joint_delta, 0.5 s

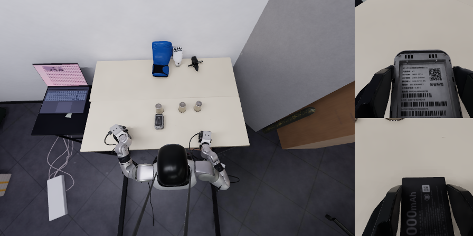R joints 18 -38 2 -48 59 39 -43, 231 -212 52, 81 -14 -57, -17 -99 0, 48. L joints -10 36 32 -21 -73 64 56, 279 366 97, 64 51 -58, 61 -79 -2, 63. Camera 0 -15 1006, 35 -2 -94, -6 -100 0

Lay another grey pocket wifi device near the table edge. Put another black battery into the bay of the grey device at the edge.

R500496493492507503496489 L602317354179446578632489
